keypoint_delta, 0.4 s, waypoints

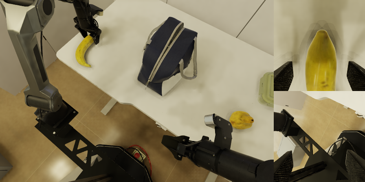R 104 468 60, -60 70 39, 75 66 -4, 69. L -217 633 559, -1 99 -10, 81 -5 -58, 69. Camera 657, 0 91 41, 100 0 0

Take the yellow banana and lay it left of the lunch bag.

R500500500497497501503503500 L496460496505501504498499509
